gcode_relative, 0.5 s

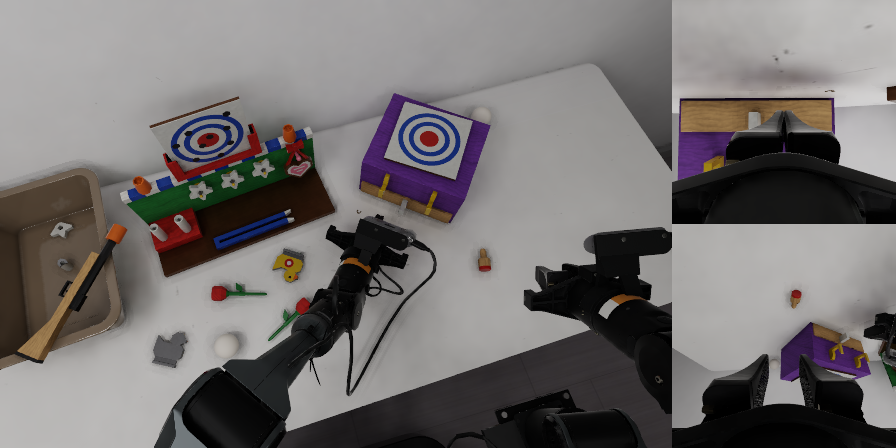R 199 -342 199, 58 -14 -80, 21 98 -2, 30. L 405 -172 35, 69 -57 -44, 64 77 1, 0. Camera 130 -7 767, 37 -11 -92, -30 -96 0

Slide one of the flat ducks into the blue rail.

T2 G91 G1 X-9.1 Y53.7 Z6.6 A3.9 B3.7 C0.5 S0.0
